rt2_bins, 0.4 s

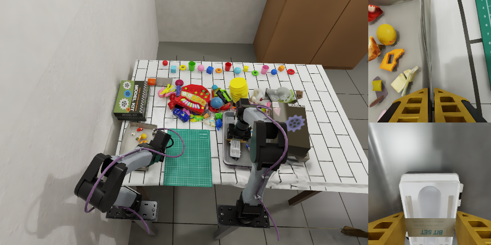R 355 -222 20, 4 1 -100, -10 -100 -1, 46. L 265 179 24, 51 20 -84, -7 -96 -27, 2. Camera -177 14 946, 55 2 -83, 6 -100 1

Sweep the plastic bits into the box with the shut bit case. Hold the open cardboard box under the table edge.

0 128 127 128 128 128 128 255 128 128 128 128 128 128 252
